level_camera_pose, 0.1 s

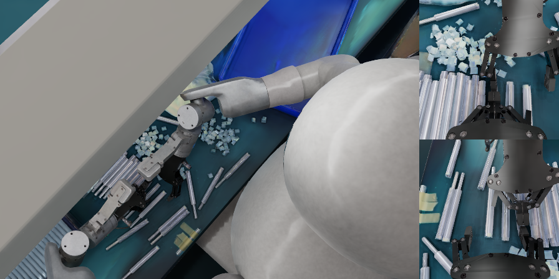R -133 1024 88, -40 66 -63, -77 13 63, 69. L -180 1028 90, 50 61 62, 77 1 -63, 0. Camera 1050, 0 98 21, 100 0 0
R467756272460566437423513563069 L455757272550561562577501437000

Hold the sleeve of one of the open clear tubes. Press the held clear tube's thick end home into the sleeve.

R466756271 L455758272550561561577501436000
